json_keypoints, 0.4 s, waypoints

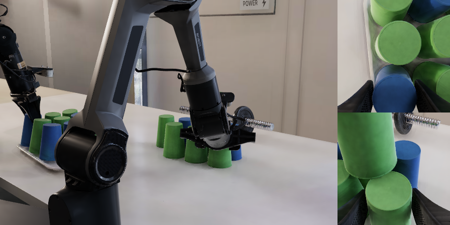R 429 -214 60, 78 45 -43, 50 -87 0, 49. L 196 234 88, 26 -6 -96, -21 -98 0, 45. Camera -298 -728 321, 71 67 -21, 68 -73 0
{"right": {"points": [335.1, -267.1, 112.4, 411.9, -183.6, 60.2, 446.1, -243.6, 60.2]}, "left": {"points": [163.9, 240.5, 203.4, 188.8, 201.6, 87.9, 202.4, 265.6, 87.8]}}

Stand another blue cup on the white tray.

{"right": {"points": [334.8, -267.1, 112.1, 412.7, -185.4, 60.0, 444.7, -241.6, 60.0]}, "left": {"points": [166.9, 239.1, 226.3, 189.2, 192.8, 110.7, 205.8, 271.5, 110.4]}}
